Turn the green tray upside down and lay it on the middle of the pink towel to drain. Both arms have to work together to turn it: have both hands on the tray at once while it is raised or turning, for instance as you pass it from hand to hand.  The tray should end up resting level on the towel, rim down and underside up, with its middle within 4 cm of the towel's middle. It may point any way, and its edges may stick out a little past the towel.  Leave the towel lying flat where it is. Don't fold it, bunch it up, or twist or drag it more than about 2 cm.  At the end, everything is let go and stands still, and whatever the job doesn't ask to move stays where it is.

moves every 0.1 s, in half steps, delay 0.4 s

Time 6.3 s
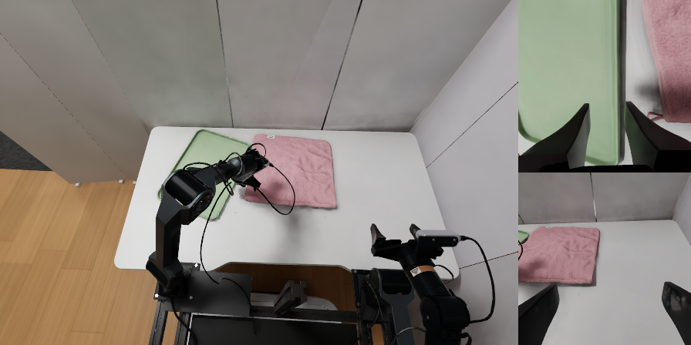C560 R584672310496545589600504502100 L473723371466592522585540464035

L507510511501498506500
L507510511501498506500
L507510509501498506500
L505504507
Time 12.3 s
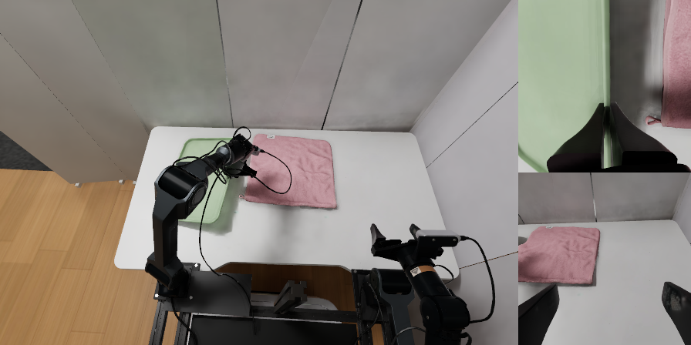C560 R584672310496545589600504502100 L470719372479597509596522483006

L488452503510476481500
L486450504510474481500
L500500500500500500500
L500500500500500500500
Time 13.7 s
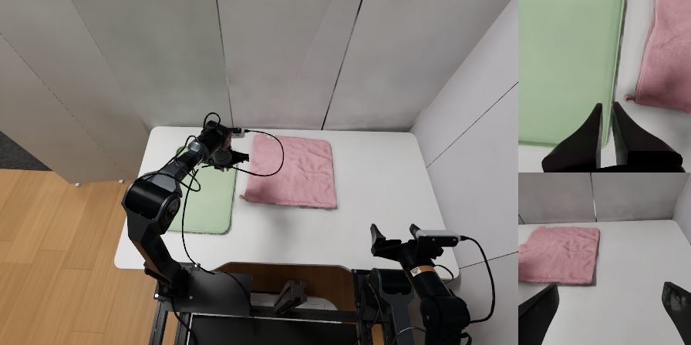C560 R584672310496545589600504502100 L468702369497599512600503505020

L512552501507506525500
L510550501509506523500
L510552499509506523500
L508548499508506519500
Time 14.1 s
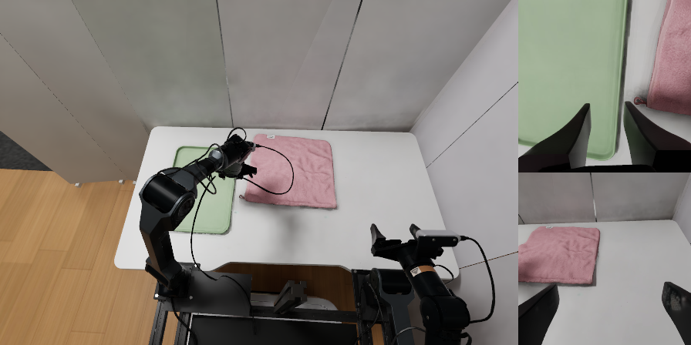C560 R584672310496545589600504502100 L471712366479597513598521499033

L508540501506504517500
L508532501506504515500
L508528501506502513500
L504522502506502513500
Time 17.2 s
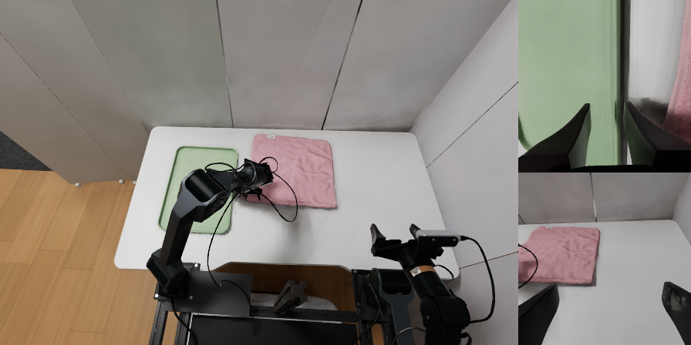C560 R584672310496545589600504502100 L471732364451586516586550493033

L499524510
L497524510
L497522508
L499524508502500498486
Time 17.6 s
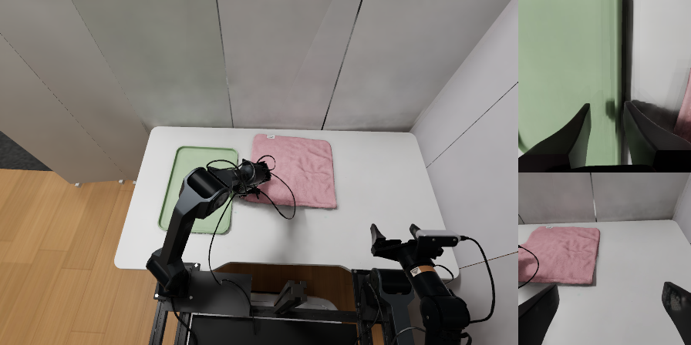C560 R584672310496545589600504502100 L469735364451586513586550493033

L499526508502500498486
L499524506502500498493
L494520505
L494520505
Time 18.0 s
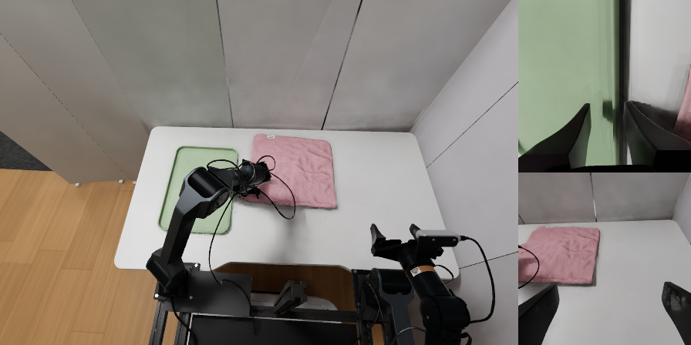C560 R584672310496545589600504502100 L470736365452587513587550493030

L494520505
L494520505
L494520505
L494518503
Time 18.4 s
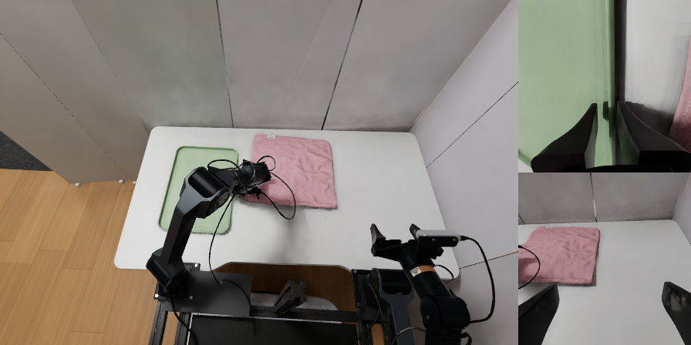C560 R584672310496545589600504502100 L470737365452587513587549493020

L494518501
L496516500
L496516500
L496516500
L496516498
L496516498
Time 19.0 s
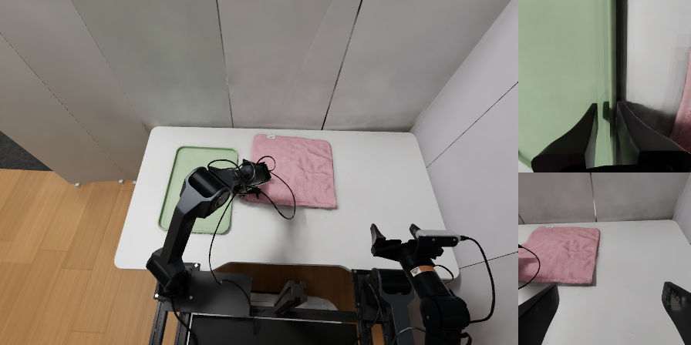C560 R584672310496545589600504502100 L470737366452587514587549494020

L496516498
L496516500
L496516498
L496516500
L500516502498498500489
L506516503498498500489
L504512502498498500486
L502510500498498500492
L500510500498498500494
L500510500498498500494
L500510500498500500494
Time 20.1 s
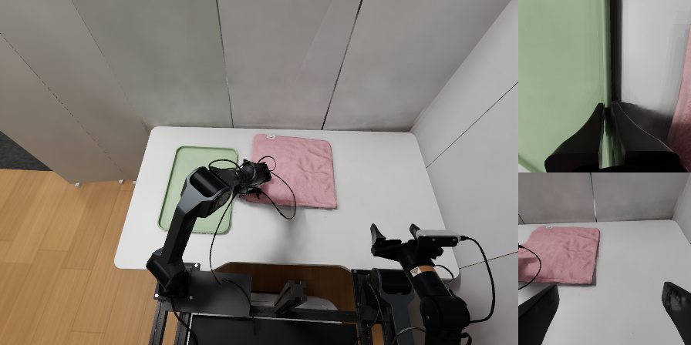C560 R584672310496545589600504502100 L470738366452587514587549494007

L500510500
L500510500
L500510500
L502510500
L500510500
L500510500
L500510500
L500510500
L500510500
L500510500
L502510500
L502510500
L500510498
L500488502496500498494
L501468506494500497494
L508458501493500491494
L516448498494502485494
L523440491496502480494
L525440487496502480494
L522454485496504486494
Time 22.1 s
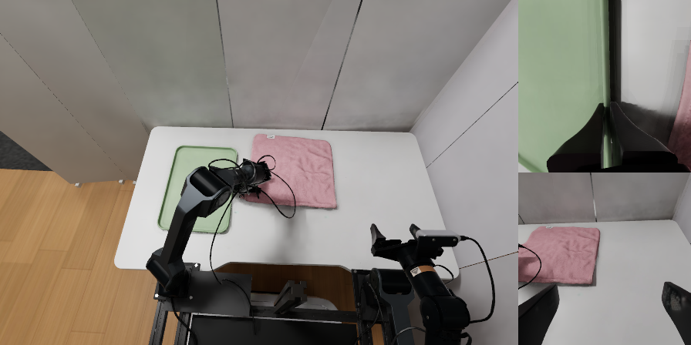C560 R584672310496545589600504502100 L470737367452587514587549494006

L515468488497504492494
L509478489496504496494
L509480491496504496494
L509480491496504496494
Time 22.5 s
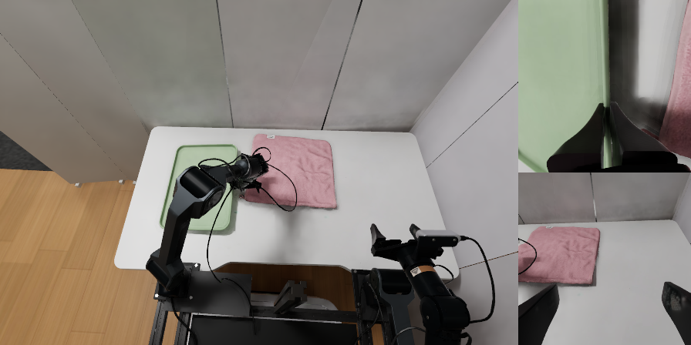C560 R584672310496545589600504502100 L472731367460591512591541494006

L509482491498504496494
L509482491
L509482491
L509482493
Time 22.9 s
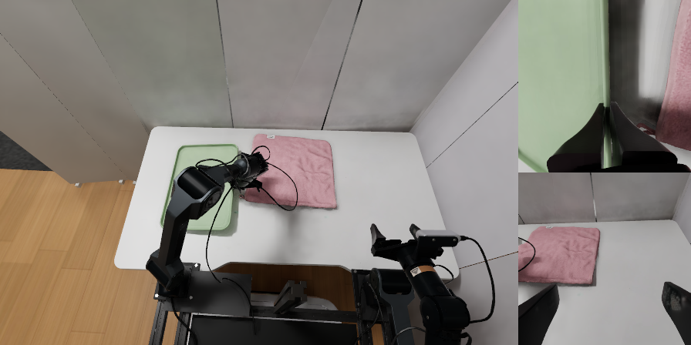C560 R584672310496545589600504502100 L472730367461591512592540494006

L511482493
L509484493
L507486493
L507488493
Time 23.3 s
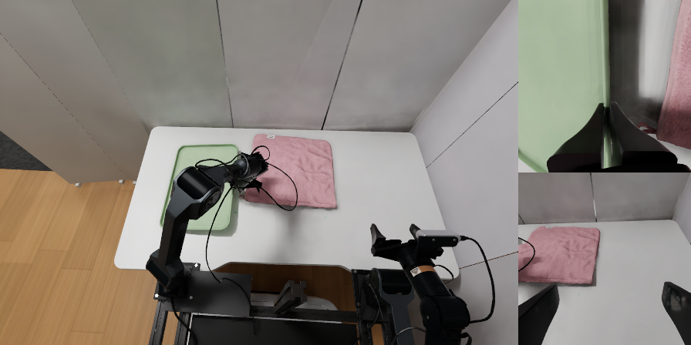C560 R584672310496545589600504502100 L472730367461591512592540493006

L507488495
L507488495
L507488495
L507488495
L507488495
L506490495
L506492495
L506494497
L504496498
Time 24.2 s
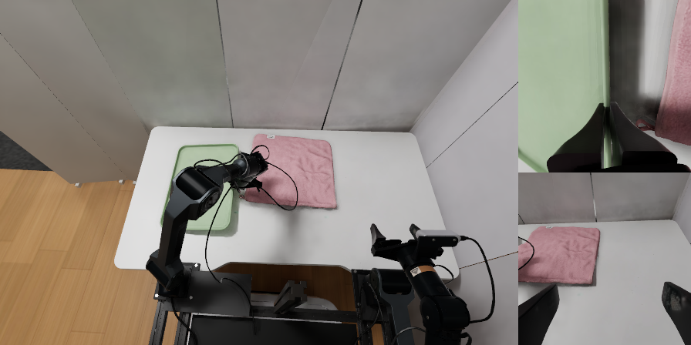C560 R584672310496545589600504502100 L472729366462592512592539493006

L504496500
L504496500
L504496500
L504496500
L504496500
L502496500
L502496500
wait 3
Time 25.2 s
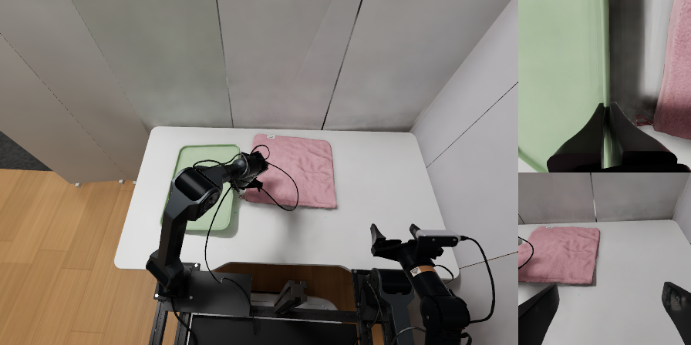C560 R584672310496545589600504502100 L473728366463592511592538492006

hold
R500500500500500500460 L508482497499500494494
R500500500500500500460 L513464492498502486494
R500500500500500500464 L522444483497502474494
R500500500500500500483 L526430479498502468494
R500500500500500500494 L514450484498500478494
L512450485497498476494
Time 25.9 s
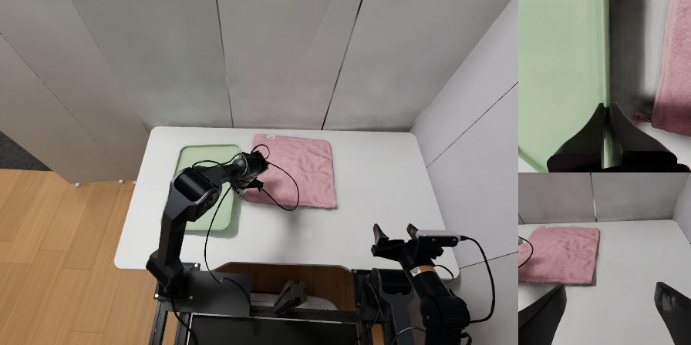C560 R584672310496545589600504502076 L474727365465593511593536491006

L512442483497498474494
L518430478498494468494
L518426480498492466494
L516430484498488466494
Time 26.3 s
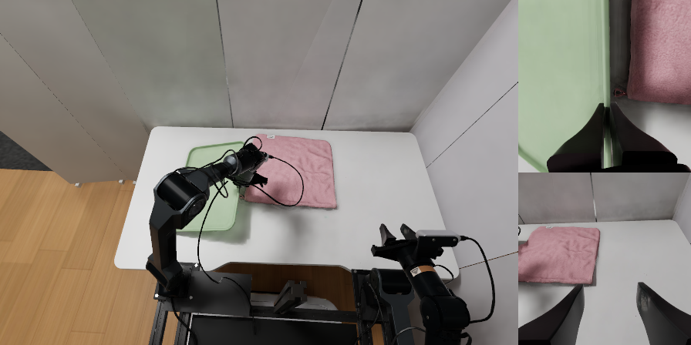C560 R584672310496545589600504502050 L480716362481598510597520489006

L515432490498486466494
L512436503498482466494
L513436511500480466494
L514436519502478468494
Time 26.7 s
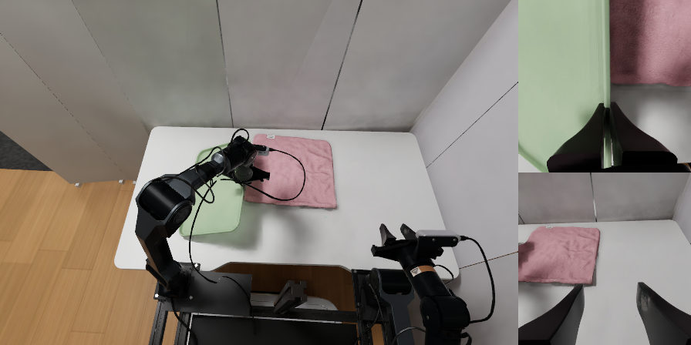C560 R584672310496545589600504502050 L485705358500600508600501491006

L515436522502476468494
L512438531504474467494
L510440535507472469494
R480500522500488504500 L505442540509470471494
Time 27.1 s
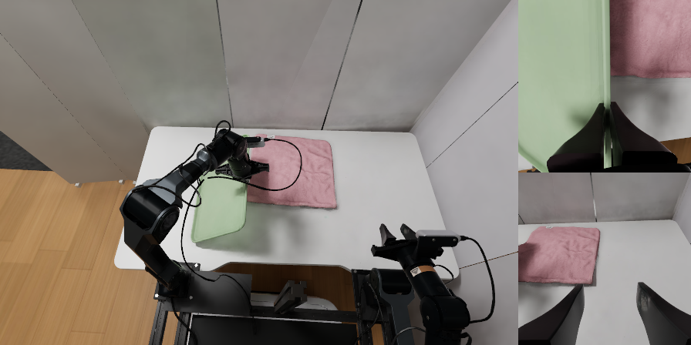C560 R584672310496545589600504502050 L487696357517598506598483499006

R459498547503478508500 L505444544511468471494
R457498549503476508500 L503450542511472477494
R450498556505474509500 L501450544511472477494
R442498559505472511500 L499448546511472477494
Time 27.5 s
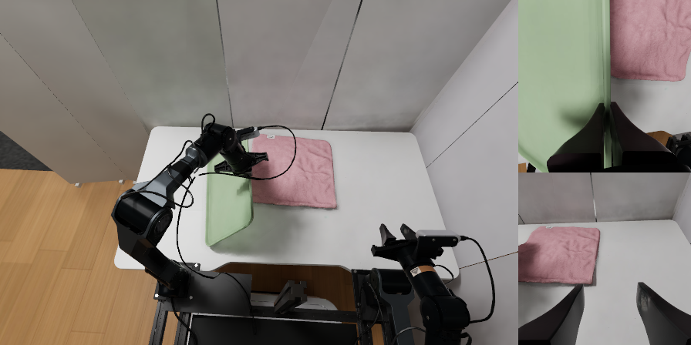C560 R584672310496545589600505502050 L490688358532595507594468510006

R448500552505474509500 L499450544512474479494
R444498553505474511500 L495448545512472479494
R438498553505474511500 L493444545512470479494
R441500549505476511500 L493446543512470481494
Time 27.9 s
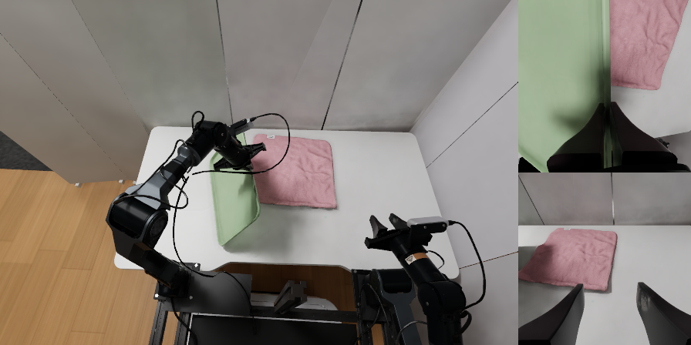C560 R577671318482544588598509515050 L490683361540591513588458520006

R435498548507478511500 L487444544514468480494
R429500546507478511500 L483442544514466480494
R432500542507480511500 L481444542512468481494
R430500536505482511500 L476444541510468483494
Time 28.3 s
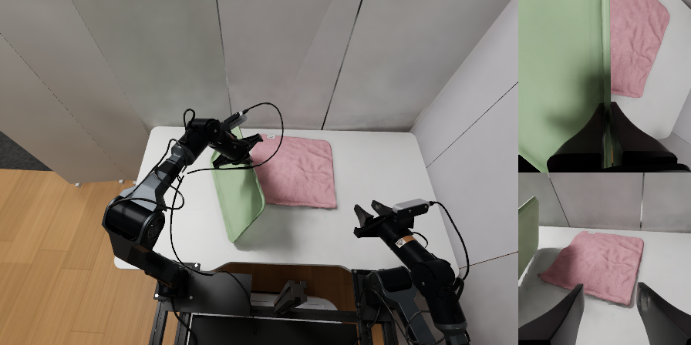C560 R567672326466540585594515531050 L490678365546587519582450529006

R425500535505482509500 L472442539510466483494
R431502530505484507500 L472440537510468483494
R426500524507486507500 L468438538510466485494
R422500519507488505500 L464438536510466485494
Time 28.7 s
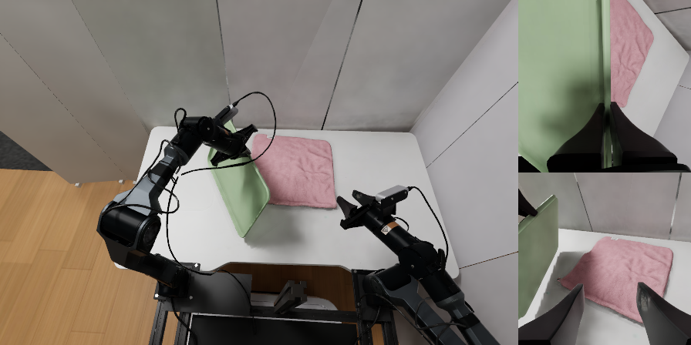C560 R556672333452536580588519544050 L488673368549583528574444538006

R427498516507490505500 L464442534510468485494
R425494513508494503500 L459444533509466487494
R421488509508498503500 L455444531507464487494
R429488510508500501500 L457446529507466489494
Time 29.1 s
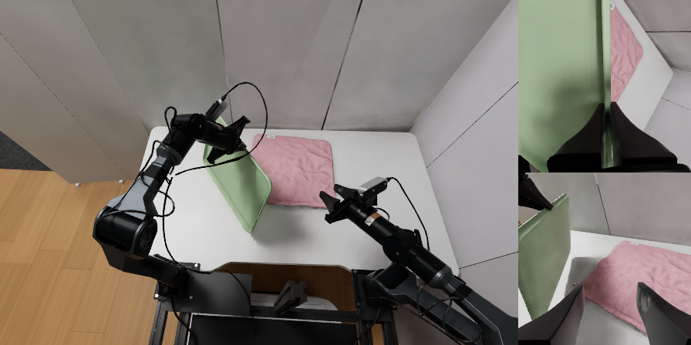C560 R543672337442532575582523553050 L484668371549580534565440547006

R430488504508502501500 L455446525507466489494
R429490498508502501500 L456450521507468489494
R431490496508502501500 L458452521505470489494
R456490499506502499500 L466460520507476491494
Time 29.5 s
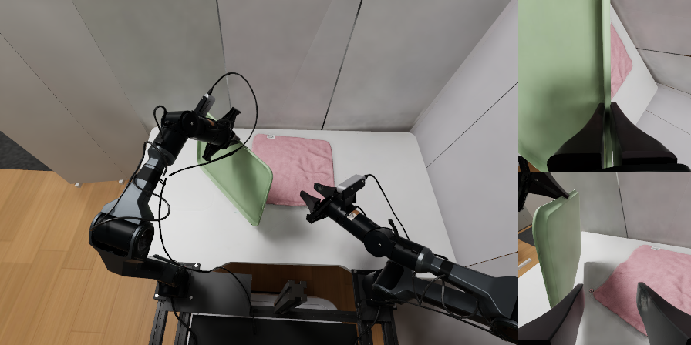C560 R529673338437529572578524558050 L480662373548578542553437556006

R463492496 L470462518507478493494
R467496494506502499500 L472464517507480493494
R467498492 L472464517507480493494
R473498493 L474466515507482493494
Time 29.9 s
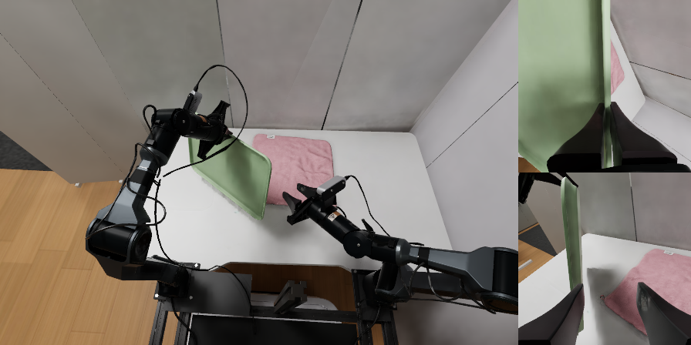C560 R518672337437527572577522559050 L474658374545576547543436564006

R477496497 L476466515507484493494
R479496496 L478468517507484495494
R481496496504502498500 L480470516507484495494
R481498496 L480468516509484495494
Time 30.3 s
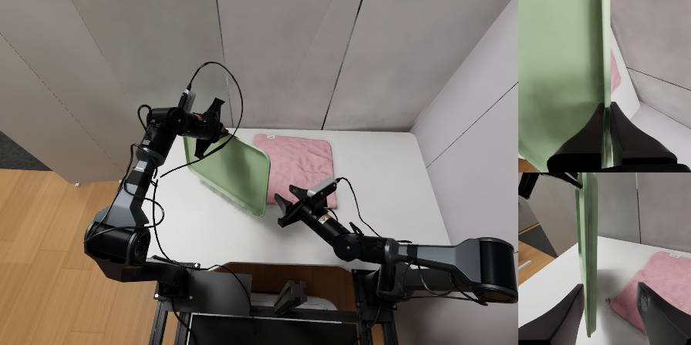C560 R512672335437526573578521559050 L472656374543576549538436567006

R484498498 L480468516509486495494
R486498500 L482470516509488495494
R492498501 L484472516509488495494
R496498502 L486474516509490495494
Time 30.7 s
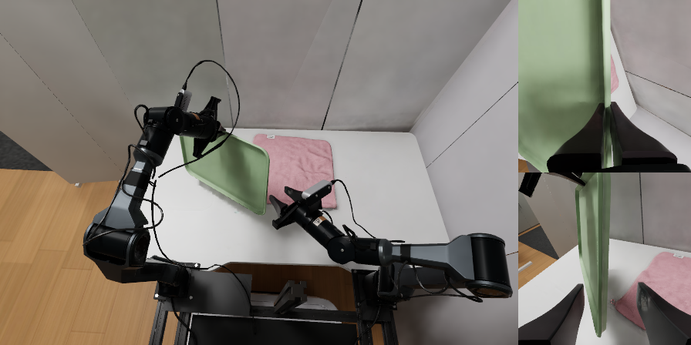C560 R509672334437526573578521559050 L470655375542576550535436569006

R496498502 L488474515507490495494
R496498502 L488476515508490497494
R498498502 L490476515507490495494
L488476515510490497494
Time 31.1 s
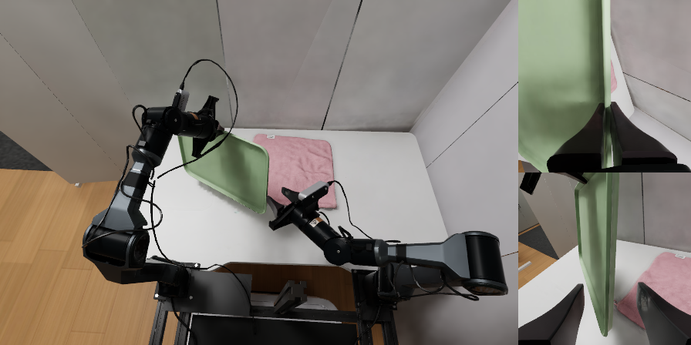C560 R507672333438526574578521559050 L469654375541576551533436569006

L488476517510492497494
L488476517510492497494
L488476517510492497494
L488476515510492497494
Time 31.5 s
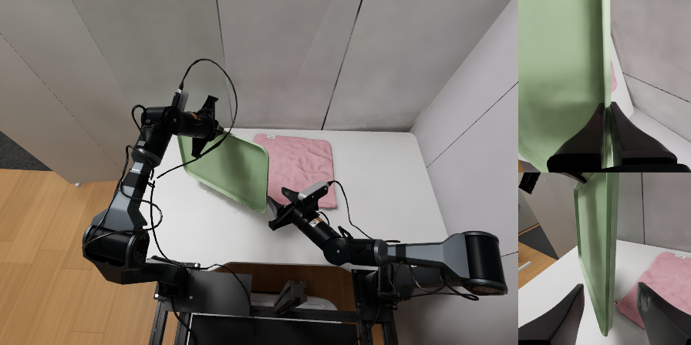C560 R507672333438526574578521559050 L469654375541576551532436570006

L488476515510492497494
L490476515510492497494
L490476515510492497494
L490476515509492495494
R487504514496502502500 L488476517509492495494
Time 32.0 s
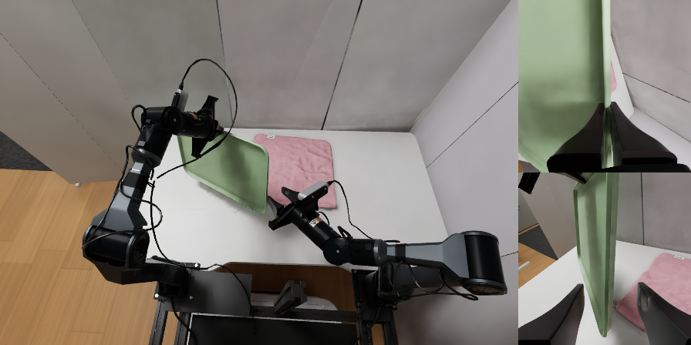C560 R507672334438526574578520559050 L469654375541576551532436570006

R475510529493504505500 L490476517510492497494
R466514540494502505500 L490476515510492497494
R464516540 L490476515509492495494
R468514534 L490476515509492495494
R471512527 L490476515510492497494
R480508518 L492476515508492497494
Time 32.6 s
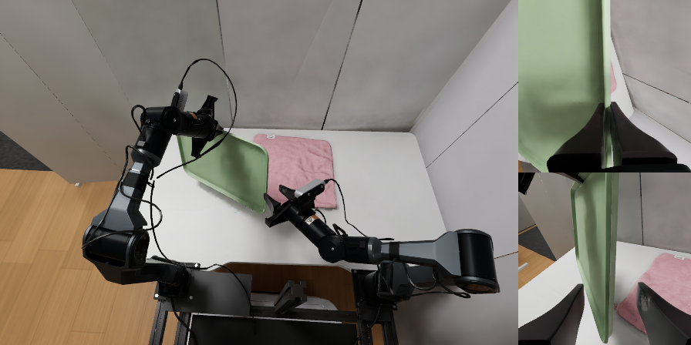C560 R505673337439526575580521557050 L469654375541576551532436570006

R484508516498498500490 L492476515507492495494
R487506514498498500490 L490476515509492495494
R487506514498498500494 L490478517510492497494
R487506514 L490478517510492497494
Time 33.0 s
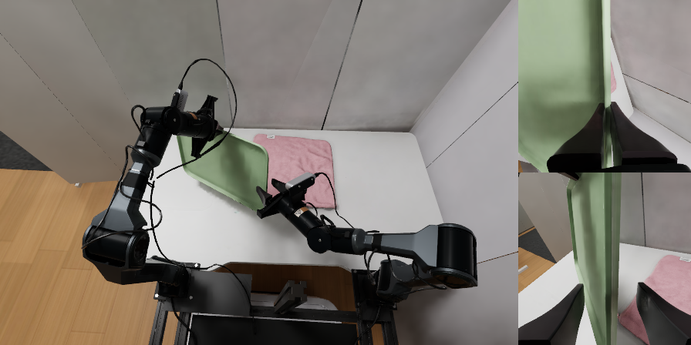C560 R500675342439526575579522557050 L469654375541576551532436570006

R487506514 L490478517509492495494
R487508514 L490478517509492495494
R491506509 L490478517510492497494
R494504505498498498460 L492478517510492497494
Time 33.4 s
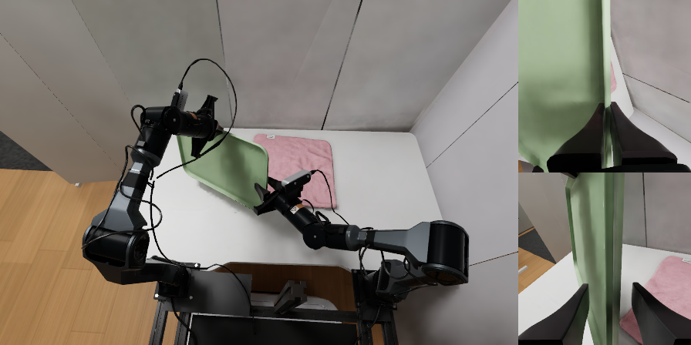C560 R498676345439526575579522556040 L469654375541576551532436570006

R498502502498498498460 L492478517509492495494
R498502500498498498475 L490478517509492495494
R500502500498498500490 L490478517507490495494
R500502500498498500491 L490478517507490495494
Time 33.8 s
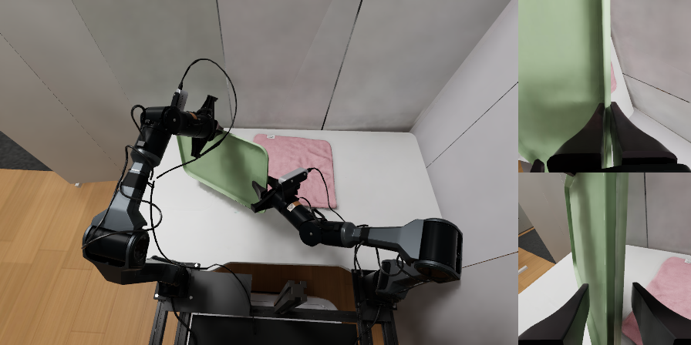C560 R496677347439526575579522557032 L469654375541576551532436570006

R502504502498500500491 L492478517507490495494
R502504502 L492478517507490495494
R502504502 L492478517507490495494
L492478517507490495494
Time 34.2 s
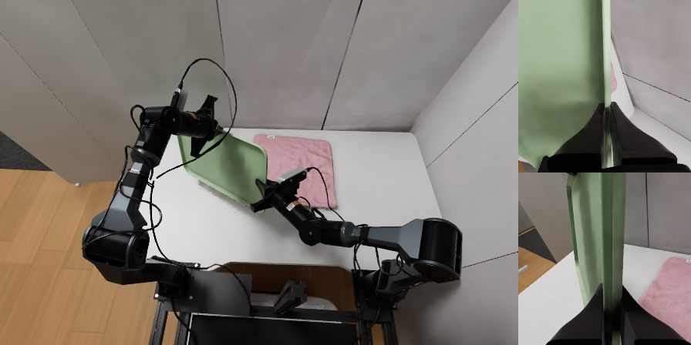C560 R495677347439526575579522557010 L468654375541576551533435569006

R502502502 L492478517507490495494
L492478517507490495494
R502504502 L492480515507490495494
R502504502 L494482515505490493494
R504506502 L495484513505492493494
R504506502 L495484513506492495494
R504506502 L495486513506492495494
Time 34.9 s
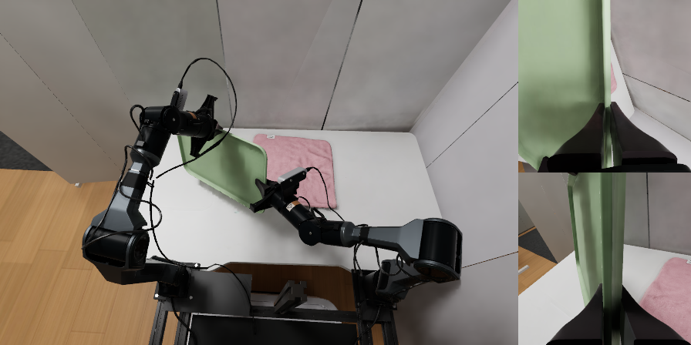C560 R495676347439526574579522557009 L468653375540576552533435568006

R504506502 L495486513505492493494
R504506500 L495484513505492493494
R504506502 L495486513506492495494
R504506502 L495486513506492495494
R504506502 L495486513505492493494
R504506502 L495486513505492493494
R504506502 L495486513506492495494
R504506502 L495486513506492495529
R504506502 L495486513505492493529
R504504500 L495488511506494497520
R502494500 L495496507
R502492500 L496498504
R500478504505500506491 L496508500
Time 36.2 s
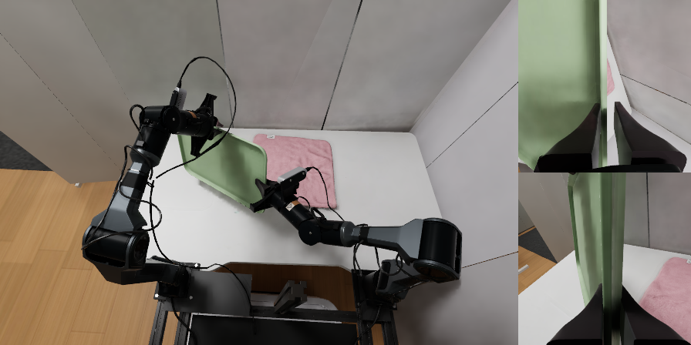C560 R495677347439527574579522557009 L468652375540574553530434569023

R501464508509502509491 L496516498496502504500
R504454514513502509491 L482496482496502504500
R506450519517502508491 L470476465496504504500
R506452517515502508491 L474482467494504505500
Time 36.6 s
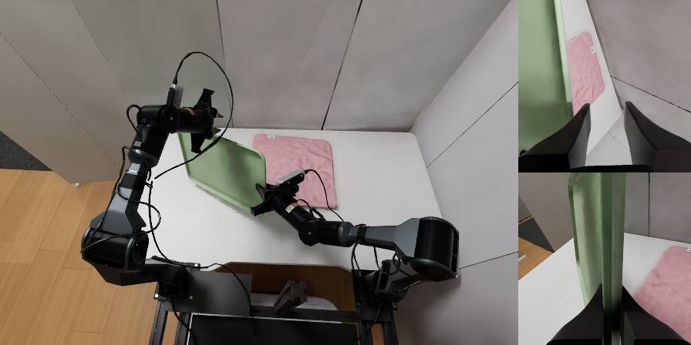C560 R496683346439533572579521557009 L468649377541571557526431567034

R509446523521500506491 L474496449496502504500
R514440531528498501491 L470508435498500504500
R514440531528498501491 L473516437
R518434532534496498491 L470524433496498504500
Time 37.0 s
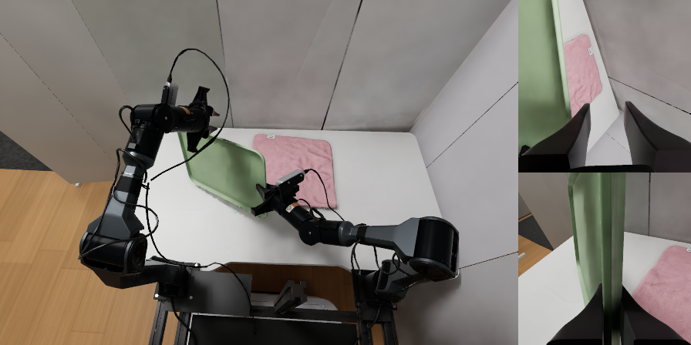C560 R496683346439533572579519558009 L465644375540570559525430567034

R522430536538492496491 L467532425496498504500
R522428534536492498491 L472534435494498505500
R522426534538492498491 L474534432496498504500
R522424532540492497491 L474540427496496504500
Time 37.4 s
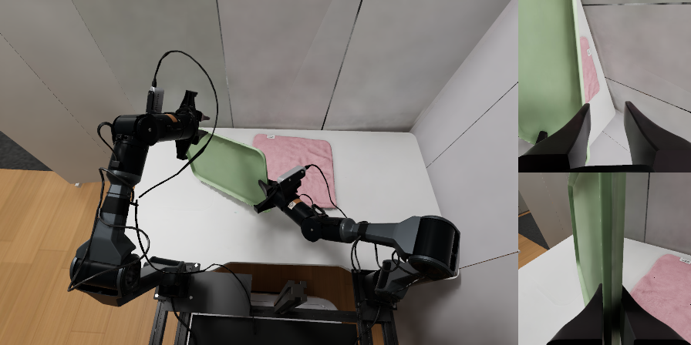C560 R498682349439531573578511561009 L461639366539567563523427564034

R519428526536494500491 L476542434496496504500
R521426530540492497491 L487538459494500505500
R526422533546490495491 L494536483491502505500
R530418537549488490491 L495534494491502505500
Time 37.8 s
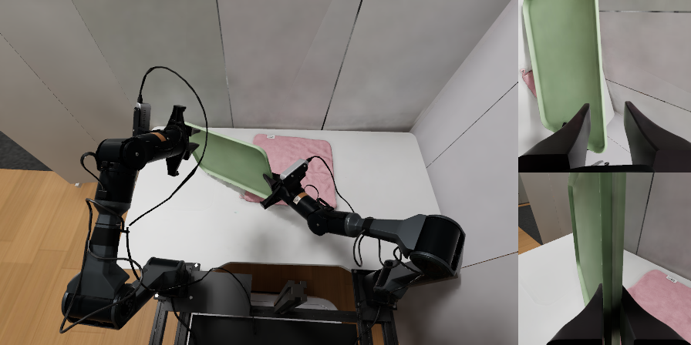C560 R501680354437528573574495567009 L456640355536565567520424562034

R532416537551488490491 L498534498489504505500
R532416535551488490491 L498534498489504505500
R532418533551486490491 L498534496491504505500
R532418531551486488491 L500532496491504505500
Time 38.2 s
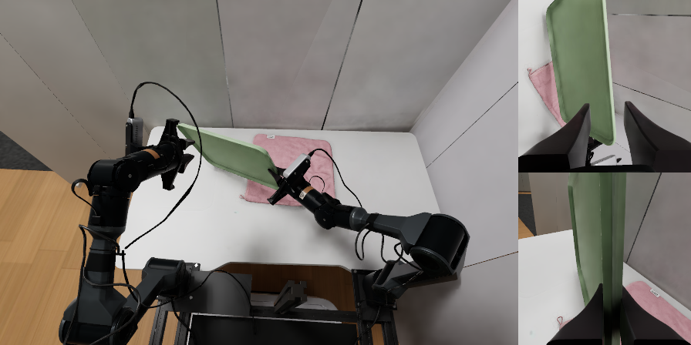C560 R505679359435525572568476570009 L454640349535563570518423561034

R531418529551486488491 L502532496491506505500
R531418527549484488491 L502532498491506505500
R531416527551482486491 L502532496491506505500
R531416525551482486491 L502532496491506505500
